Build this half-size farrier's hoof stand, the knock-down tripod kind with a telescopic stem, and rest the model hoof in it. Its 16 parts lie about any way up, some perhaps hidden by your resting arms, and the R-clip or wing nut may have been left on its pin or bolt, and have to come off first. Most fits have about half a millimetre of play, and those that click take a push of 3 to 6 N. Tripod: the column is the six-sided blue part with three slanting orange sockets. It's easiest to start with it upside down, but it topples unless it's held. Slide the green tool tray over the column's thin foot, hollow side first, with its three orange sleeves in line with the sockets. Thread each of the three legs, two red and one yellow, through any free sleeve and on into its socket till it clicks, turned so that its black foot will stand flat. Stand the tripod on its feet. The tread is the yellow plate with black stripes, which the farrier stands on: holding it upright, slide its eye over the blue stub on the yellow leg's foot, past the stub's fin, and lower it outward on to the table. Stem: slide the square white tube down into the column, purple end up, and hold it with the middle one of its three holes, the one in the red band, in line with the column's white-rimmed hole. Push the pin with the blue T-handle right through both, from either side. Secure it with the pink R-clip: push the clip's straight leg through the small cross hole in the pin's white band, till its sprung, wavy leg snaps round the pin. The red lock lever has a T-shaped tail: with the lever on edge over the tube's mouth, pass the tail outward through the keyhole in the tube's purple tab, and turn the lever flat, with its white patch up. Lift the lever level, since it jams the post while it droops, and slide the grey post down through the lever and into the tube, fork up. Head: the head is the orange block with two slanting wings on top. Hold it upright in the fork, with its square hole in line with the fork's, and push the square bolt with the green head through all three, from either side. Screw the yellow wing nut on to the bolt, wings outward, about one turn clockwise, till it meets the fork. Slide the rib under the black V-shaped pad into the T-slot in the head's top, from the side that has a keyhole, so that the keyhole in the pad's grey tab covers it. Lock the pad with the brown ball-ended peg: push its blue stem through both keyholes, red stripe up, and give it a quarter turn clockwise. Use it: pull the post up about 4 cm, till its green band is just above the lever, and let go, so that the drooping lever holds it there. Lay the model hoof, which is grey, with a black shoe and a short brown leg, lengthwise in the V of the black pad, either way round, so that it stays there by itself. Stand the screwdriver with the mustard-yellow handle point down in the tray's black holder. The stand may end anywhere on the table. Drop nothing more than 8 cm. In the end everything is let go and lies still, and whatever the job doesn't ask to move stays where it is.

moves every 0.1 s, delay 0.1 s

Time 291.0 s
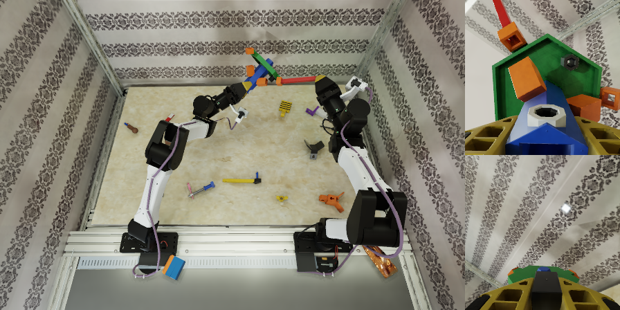C561 R566648403468485594546584529016 L514671421586460533510575565038

R498501501
R498502501
R497503502500501501500
R496504502500502502500
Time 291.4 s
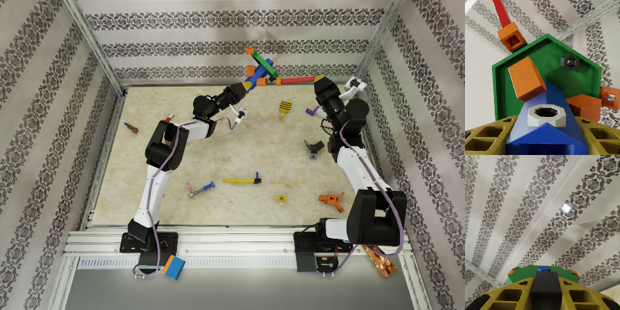C561 R565649403468485594546584529016 L514671421586460533510575565038

R495504502
R496504502
R496503502
R495503503
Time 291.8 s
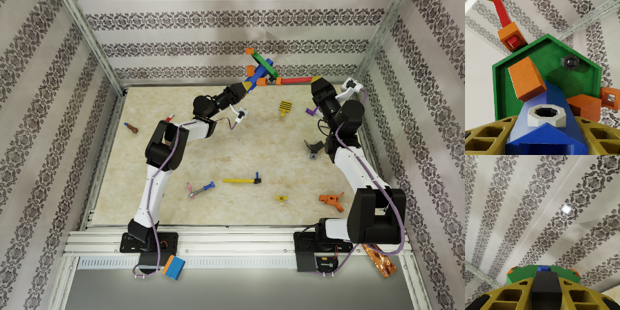C561 R563650404469485594546584529016 L514671421586460533510575565038

R495503503
R495503503
R495503503
R495502502
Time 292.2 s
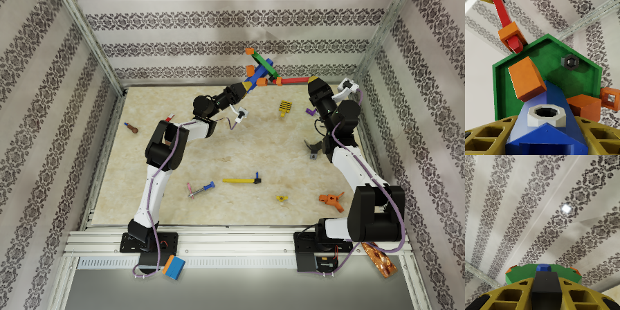C561 R561651404470485594545585528016 L514671421586460533510575565038

R494502502
R494502502
R493502503
R493502503
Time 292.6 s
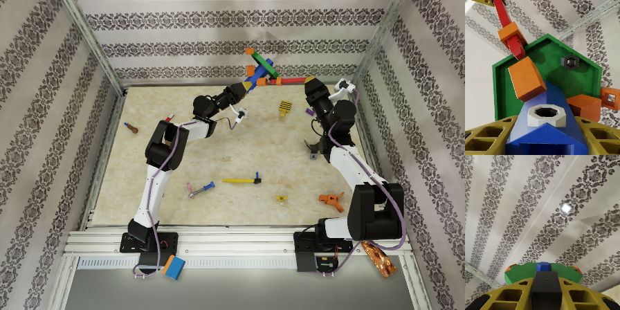C561 R559652405470485594545585528016 L514671421586460533510575565038

R493501502
R494500502
R496499502
R497499501
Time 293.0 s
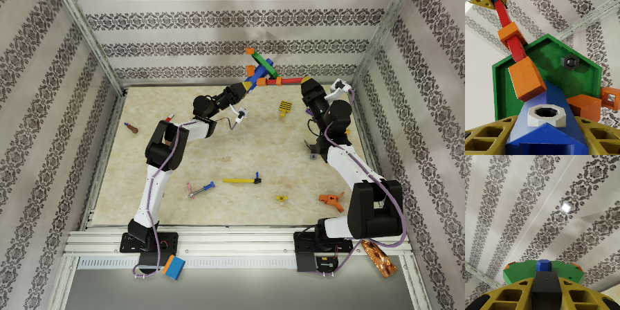C561 R556653406470485594545585528016 L514671421586460533510575565038

R498498501
R499498501
R500498501
R500498501
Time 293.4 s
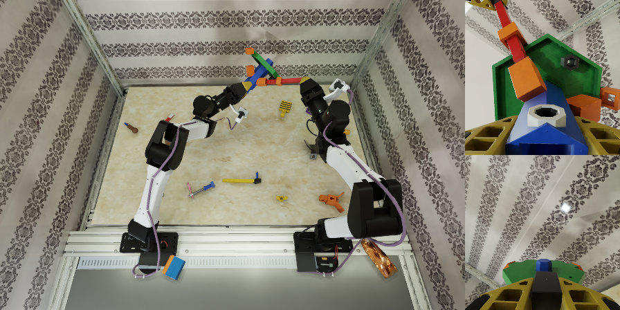C561 R556653406470485594545585528016 L514671421586460533510575565038

R500497501
R500497500
R500497500
R500497500
R500497500
R500497500
R500497500
R500497500
R500498500
R500498500
R499498501
R498498501
R497499501
R497500501
R497502502
R496502502
R495502502
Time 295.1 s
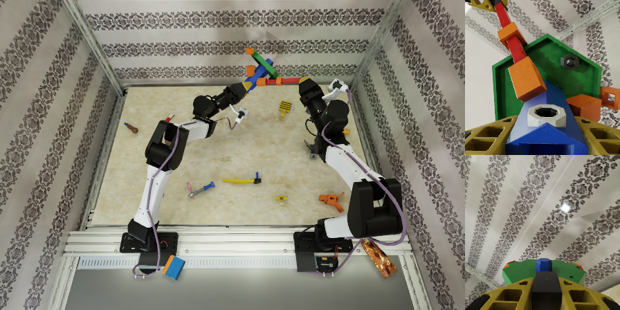C561 R555653406470485594546585528016 L514671421586460533510575565038

R494502502
R493503503
R491503503 L500500499
R491504504 L501500499
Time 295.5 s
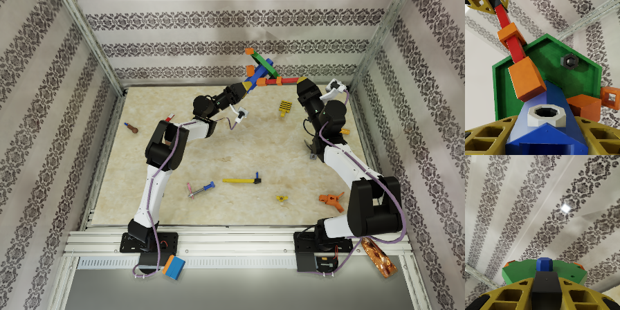C561 R553654407471485594546585528016 L514671421586460533510575565038

R491504503 L501499498
R492504503 L501499498501501500490
R492505502 L501498497
R491505502 L501498497
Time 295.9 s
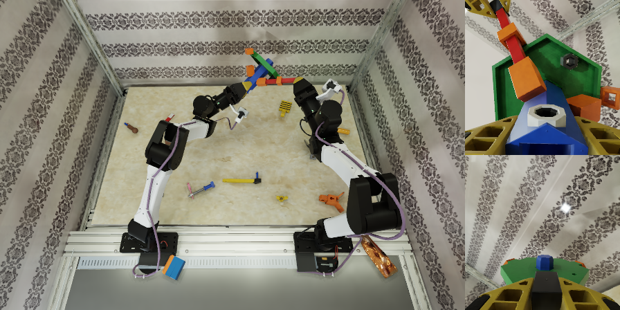C561 R551654408471485594546585528016 L513671421586460533510575565038

R491507502500498500500 L502498497
R491507502 L502498496
R491507502499497499500 L503498495
R491508501498497499500 L504498495
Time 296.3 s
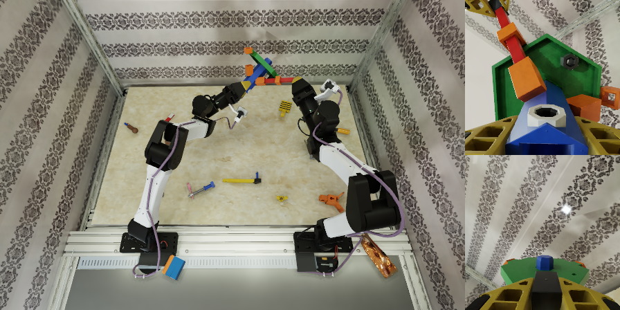C561 R550655408472484594546584528016 L513671422585460534510575565038

R492508501498497499500 L504498495
R493508501498498499500 L504498495
R493508501498498499500 L504498495
R493508501498498499500 L504498495
R493508501498497499500 L504498495
R494507501498497499500 L504498495
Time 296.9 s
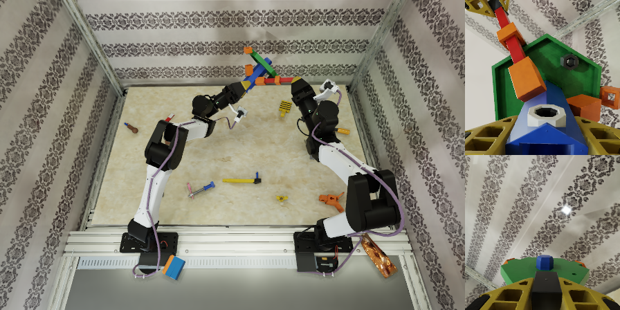C561 R549655408472483595546584528016 L513671422585460534510575565038

R495507501498498499500 L503498495
R497505500 L501498497
R498504500 L500498498
R498504500 L500498498
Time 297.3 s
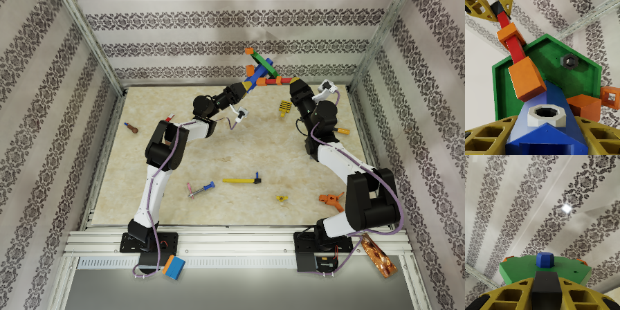C561 R548655408471484594546584529016 L513671421585460533510575565038

R498504500 L500498498
R499504500 L500499498
R498504500 L500499498
R498504500 L500498498
R499504500 L500499498
R499504500 L500499498
R499504500 L500498498
R499504500 L500498499
R500503500499499500532 L499498499
R501502500499500500532 L500498499
R504499501500502500518
R509492500503504501500 L495501507499497499490
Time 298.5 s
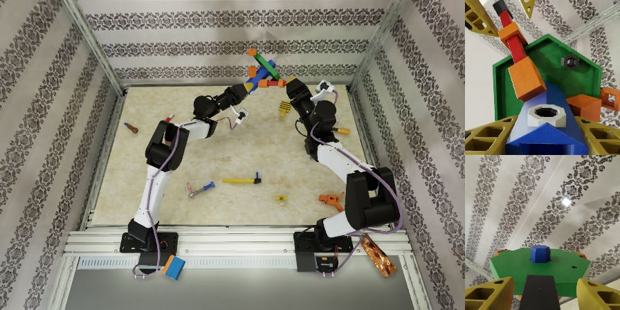C561 R547658409467487594546584528047 L515670418587460528512574567038

R510490500504505501500 L492504511498496499490
R510489500504505502500 L493505511497496499490
R511489499504505502500 L495505509497496499490
R511490498504505502500 L495505509498496499490
R514491490504505502500 L495505509498497500490
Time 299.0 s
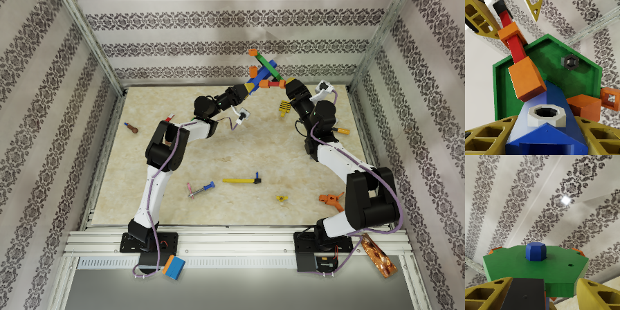C561 R546658409467487593546584528047 L516669418587459528513573567038

R517493481503505502500 L496505508498497500490
R523498471502505500500 L497506506
R529496463502504498500 L498506505
R538505464498502492500 L499506504
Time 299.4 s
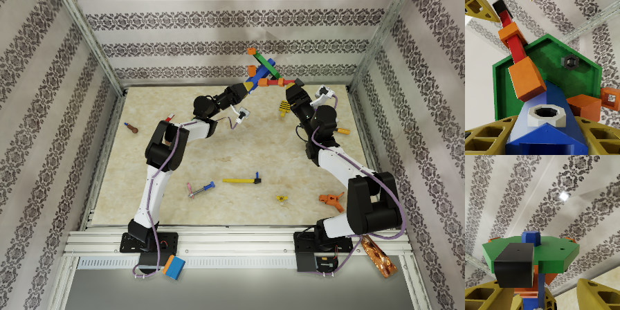C561 R547661404465490593547584526047 L515669419586459530512573567038

R544515468493500486500 L501506502
R548530469486496479500 L502506501
R547544468481492474500 L502506500
R546554466477489471500 L502507501
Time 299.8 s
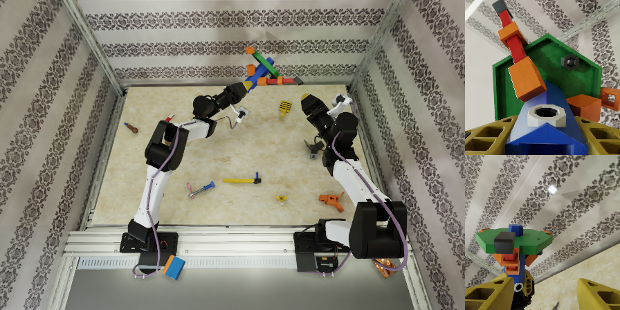C561 R561665395463503593558579521047 L514669420585458531511573567038

R544557465475487470500 L503507501
R541550464476485470500 L503507501
R541546464478484469500 L503507501498501501490
R542553463476484469500 L503507501
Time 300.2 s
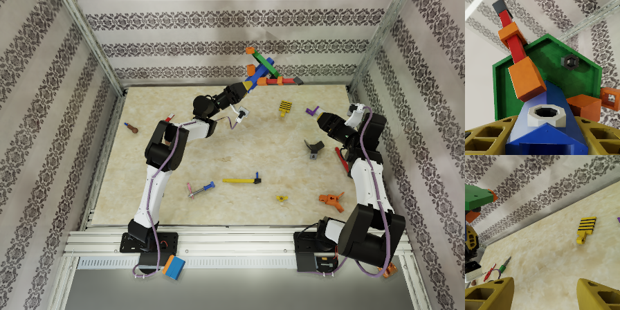C561 R577681387460536584577564509047 L514669420585459531511573567038

R543558461474485468500 L503507501
R544558458474485468500 L502506500
R547555458474485466500 L502506500
R552555458474486464500 L502505500
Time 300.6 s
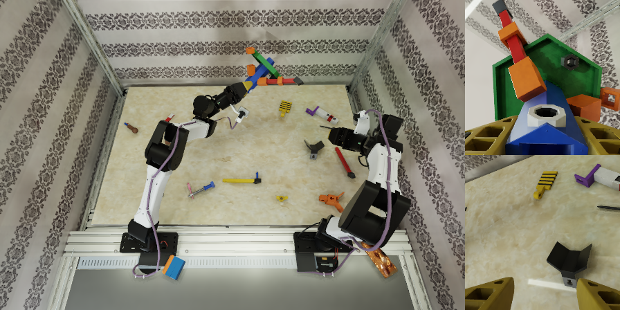C561 R590698378462565566590543509047 L514669420586459531511574567038

R555554458473486463500 L502505500
R554549460474487465500 L502505500
R553543462476489467500 L502505500
R545530469481492473500 L502504500
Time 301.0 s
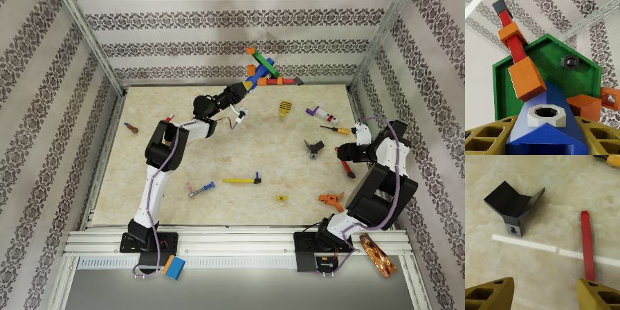C561 R603714369476587544597518516047 L514670420586459532511574566038

R537520475485495478500 L501502500
R527511481489498485500
R520505485492501489500 L500498499
R516502488494502492500 L500497498
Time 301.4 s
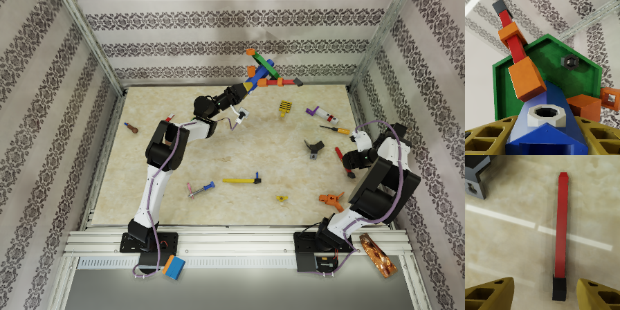C561 R609721365488594533597505524047 L514671420586460532510575566038

R514501489495503494500 L500497499
R513500490496504494500 L500498499
R512500490496504495500 L500498499
R510500491496504496500 L500498499
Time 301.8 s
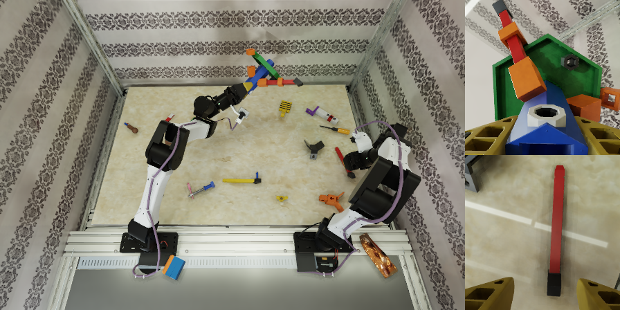C561 R611721364490595531597502524047 L514671420586460532510575566038

R507499494497503497500 L501498498
R503499496 L501498498
R501498498 L500498499
R500498499 L500498499
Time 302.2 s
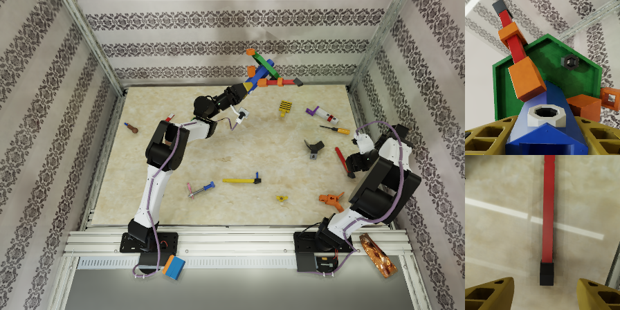C561 R613722362494596528598500522047 L514671420586460532510575566038

R500497500 L500498499
R500497501 L500498499
R500497501 L500498499
R500497502 L500498499
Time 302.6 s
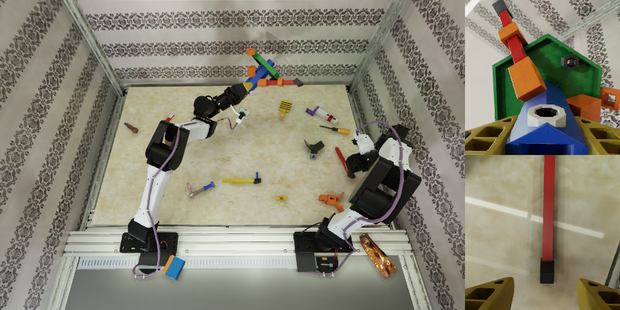C561 R613722361494596527598500522047 L514671420586460532510575566038

R500498501 L500498499
R500498501 L499498500
R500498501 L499498500
R500498501 L500498500
L500498499
L500498499
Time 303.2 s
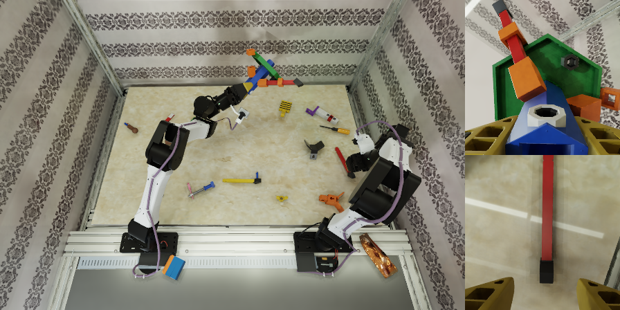C561 R613722362494596528598500521047 L514671420586460532511575566038

L499498500
L500498500
R499506503 L500498500
R498512506 L500498499
R497523510500499501500 L500498500
R497532512 L500498500
R496539512498498502500 L500498500
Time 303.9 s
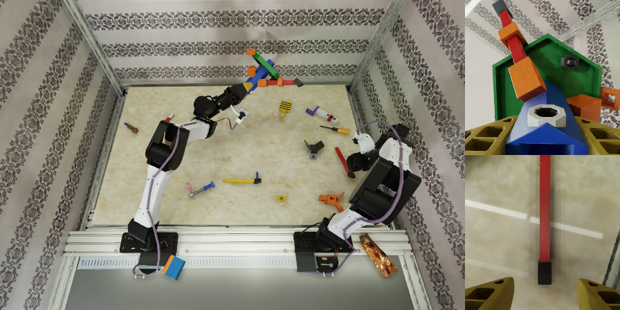C561 R614722363495596529598499520047 L514671420586460532511575566038

R494541510497498502500 L500498500
R494536508
R495529506 L500498500
R495527505
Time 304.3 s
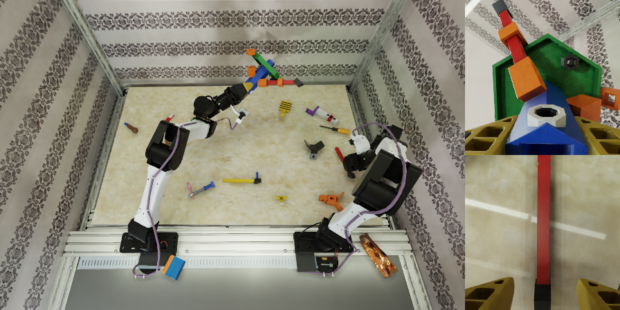C561 R614729365494596528598500521047 L514671420586460532511575566038

R495527503
R494528502
R494527501
R494527501
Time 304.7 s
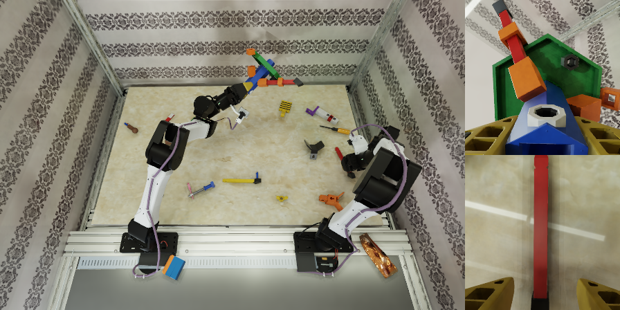C561 R614732367494596529598500521047 L514671420586460531511575566038

R494527500
R494525499497499501500
R494522498497499501500
R494520498
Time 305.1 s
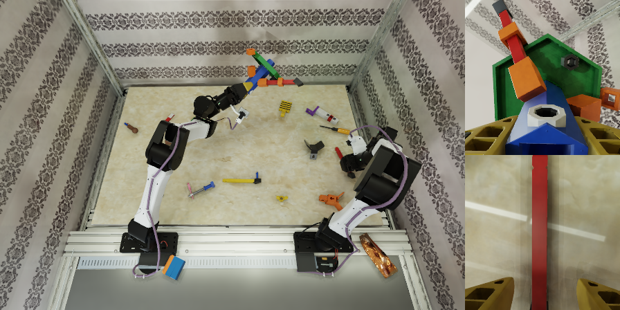C561 R614734368494596529598500521047 L514671420586460531511575566038

R494519497497498501500
R494519496497498501500
R494519496497498501500
R494516496497498501500
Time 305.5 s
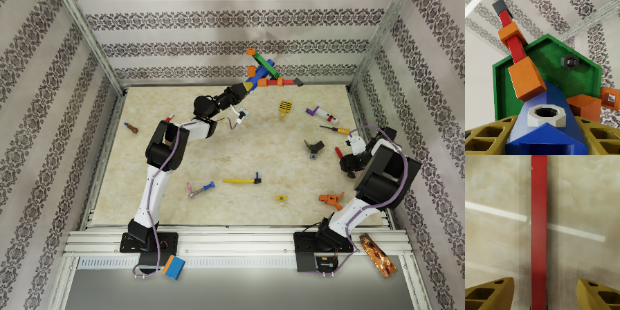C561 R613736368494596528598500521047 L514671420586460531511575566038

R497509498
R501503501
hold
hold
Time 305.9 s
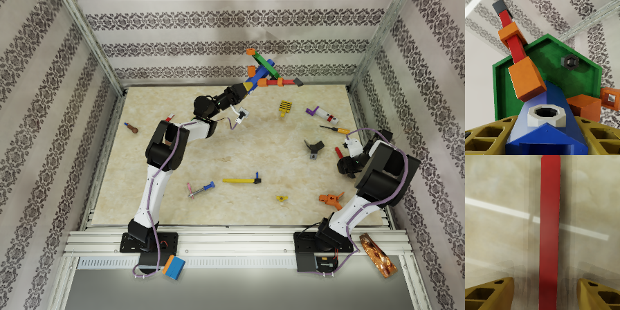C561 R612739368492596527598502522047 L514671420586460531511575566038

hold
hold
hold
R500500499500500500460
R500500499500500500460
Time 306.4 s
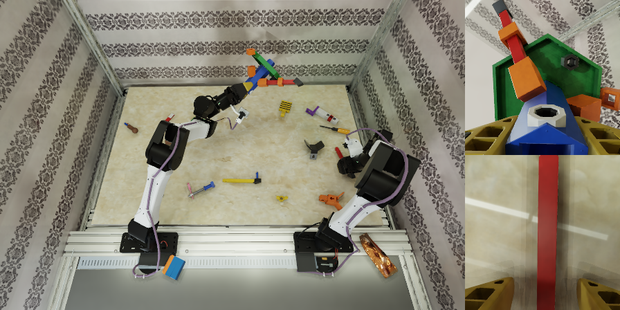C561 R612739368493596527598501522037 L514671420586460531511575566038

R499500499500500500474
R499500499500500500489
R499500499500500500489
R499500499500500500489
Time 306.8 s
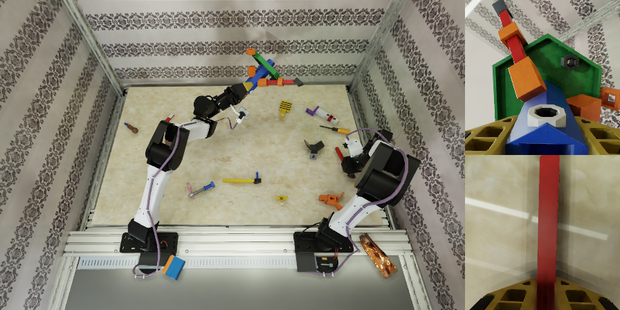C561 R612739368493596527598501522012 L514671420586460531511575566038

R500492499
R500485498
R500477498
R501470499
R502471500
R504473503
R504478504
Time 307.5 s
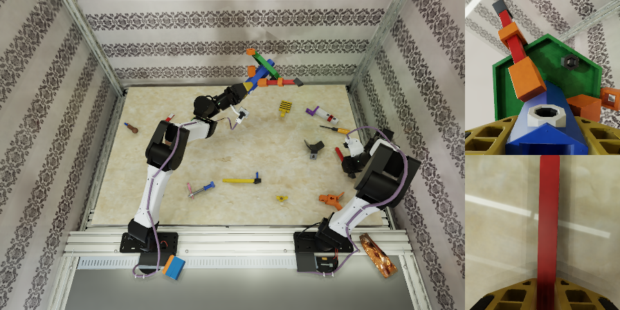C561 R611737366492597525598502522012 L514671420586460531511575566038

R504481503
R504481505503501499490
R505481505503501498490
R504483506503501498490
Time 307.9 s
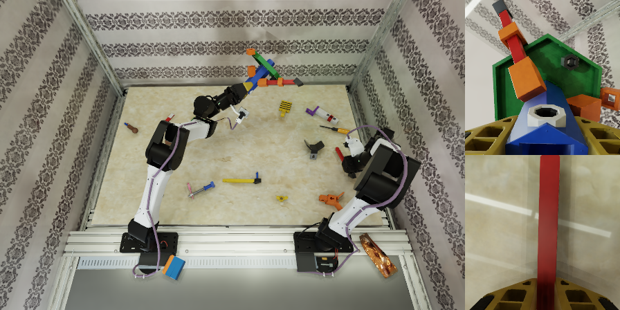C561 R611735366492597524598503522012 L514671420586460531511575566038

R502489503
R501497500
hold
hold
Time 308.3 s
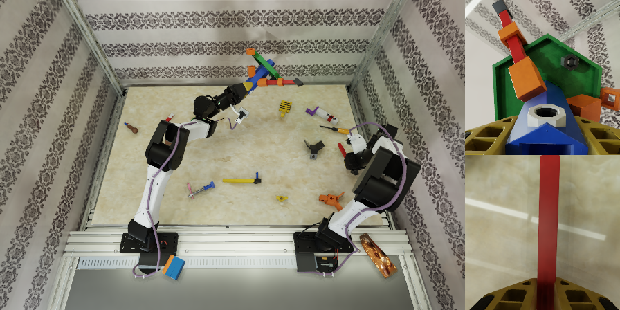C561 R612731367493596527598500522012 L514671420586460531511575566038

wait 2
R502499505502497498490 L500501500497501499490
R504496509503494495490 L500503500494502497490
R507488520508487488490 L500507501485504494490
R511481531512480481490 L500512503478507490490
